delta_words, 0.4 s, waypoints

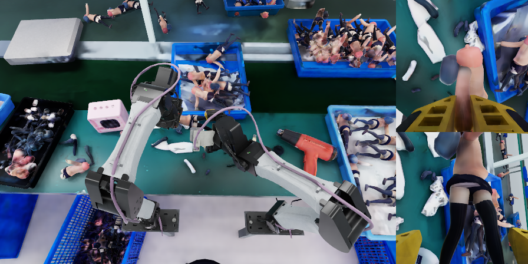R 28 701 395, -47 51 72, 5 -80 60, 87. L -81 667 408, 16 94 30, 25 -34 91, 12. Camera 890, 0 88 47, 100 1 0

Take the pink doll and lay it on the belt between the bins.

R left 10 down 5 away 21 tipaway 2 cw 2 tipleft 2 close 1 L right 0 close 12
